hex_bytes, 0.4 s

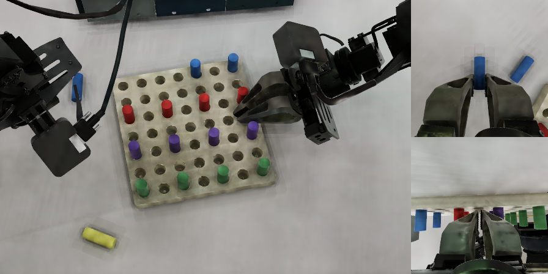R 52 674 344, -82 55 -15, 17 -2 -99, 2. L -223 664 350, -11 96 27, 79 -8 60, 12. Camera 702, 0 91 42, 100 0 0

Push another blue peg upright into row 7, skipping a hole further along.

8067FD8047F780180DF907998F37847A66025FCFFF
